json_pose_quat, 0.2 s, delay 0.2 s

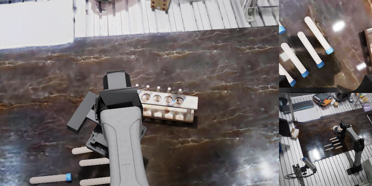R 411 1 62, 8 13 -99, 85 -52 0, 51. Camera 149 6 805, 50 -5 -86, -9 -100 0
{"arm": {"position": [0.411, 0.001, 0.062], "rotation": [0.038, -0.870, -0.488, -0.065], "gripper": 0.051}}

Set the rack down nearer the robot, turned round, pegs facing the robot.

{"arm": {"position": [0.480, -0.017, 0.121], "rotation": [0.072, -0.777, -0.580, -0.236], "gripper": 0.052}}
